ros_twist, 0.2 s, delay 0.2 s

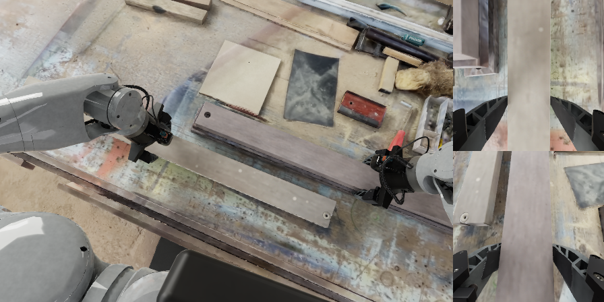R 381 -222 45, 3 43 -90, 100 -6 0, 70. L 304 285 37, 10 -17 -98, -99 8 -11, 66. Camera 86 27 835, 30 11 -95, 34 -94 0

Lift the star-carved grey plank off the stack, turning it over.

right_twist: {linear: {x: -0.002, y: -0.001, z: -0.007}, angular: {x: 0.00, y: 0.00, z: 0.03}}
right_gripper: {position: 0.079}
left_twist: {linear: {x: -0.032, y: -0.034, z: 0.034}, angular: {x: -0.09, y: -0.66, z: -0.16}}
left_gripper: {position: 0.047}
